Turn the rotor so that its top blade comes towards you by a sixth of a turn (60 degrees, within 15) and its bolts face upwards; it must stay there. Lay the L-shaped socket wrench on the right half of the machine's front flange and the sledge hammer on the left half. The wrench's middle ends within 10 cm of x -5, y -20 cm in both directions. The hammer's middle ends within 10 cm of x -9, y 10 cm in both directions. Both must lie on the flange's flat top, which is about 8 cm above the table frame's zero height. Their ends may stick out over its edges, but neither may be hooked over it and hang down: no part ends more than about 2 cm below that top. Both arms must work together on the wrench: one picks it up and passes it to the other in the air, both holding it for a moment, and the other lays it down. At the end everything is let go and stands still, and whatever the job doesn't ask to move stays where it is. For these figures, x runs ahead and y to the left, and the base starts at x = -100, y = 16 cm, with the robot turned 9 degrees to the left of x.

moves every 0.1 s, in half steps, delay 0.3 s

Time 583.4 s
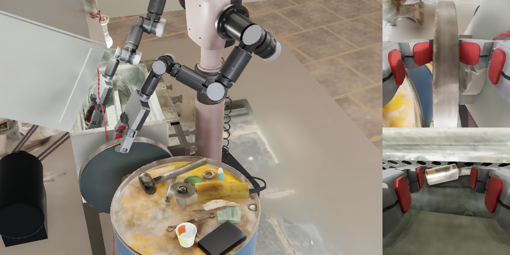C537 R364870743459588477470511595089e433766819 L417821637453588488475500597012e521754643 E490560

R500500500500500500482
hold
R499500502
hold
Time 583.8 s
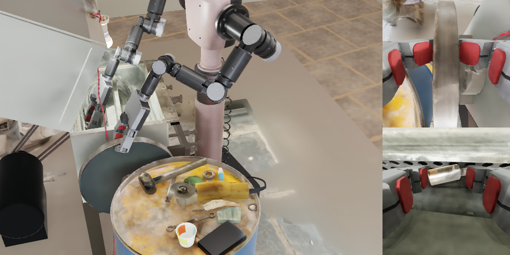C537 R364870742459588476470511595071e433766819 L417821637453588488475500597012e521754643 E490560

R499500502
hold
R499500502
hold
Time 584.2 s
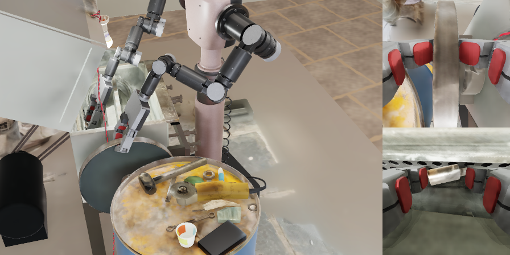C537 R364870742459588476470512595070e433766820 L417821637453588488475500597012e521754643 E490560

hold
hold
hold
R500500500500500500480
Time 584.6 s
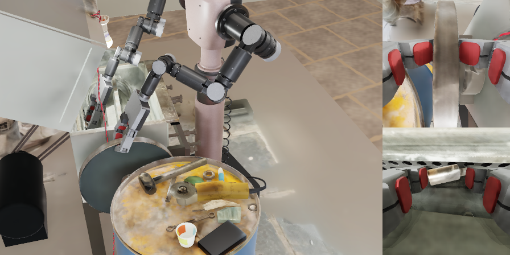C537 R364870743459588476470512595071e433767820 L417821637453588488475500597012e521754643 E490560

R500498500500500500480
R501500503500500500512
R503498499
hold
R500498500500500500506
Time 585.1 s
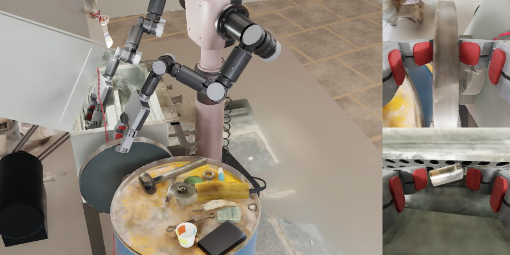C537 R364871744459588477470511595050e433767821 L417821637453588488475500597012e521754643 E490560

R500498500
R501500498
hold
hold
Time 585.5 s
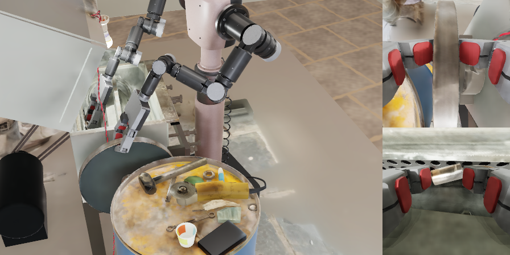C537 R364870743459588477470511595051e433767821 L417821637453588488475500597012e521754643 E490560

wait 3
R498498499
R499498502
R499496502
R499498504
R499498504
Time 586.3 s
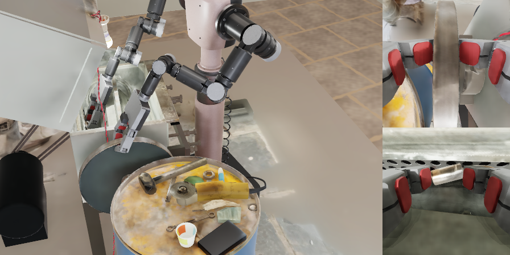C537 R364870743459588477470511595050e433767821 L417821637453588488475500597012e521754643 E490560

R499498504
hold
hold
hold
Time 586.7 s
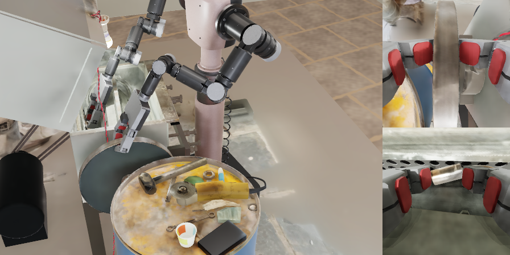C537 R364870744459588476470511595050e433768822 L417821637453588488475500597012e521754643 E490560

hold
R500498500
R499498502
R499500504
hold
R499498502
